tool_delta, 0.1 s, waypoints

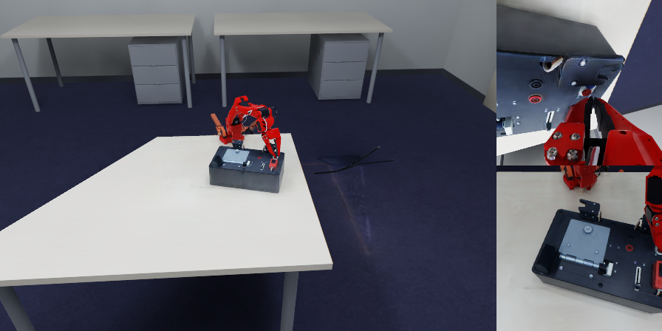R 88 717 1175, 28 86 -42, 96 -27 10, 0. Camera 812, 0 54 84, 100 0 0

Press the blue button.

R510507493500500500500
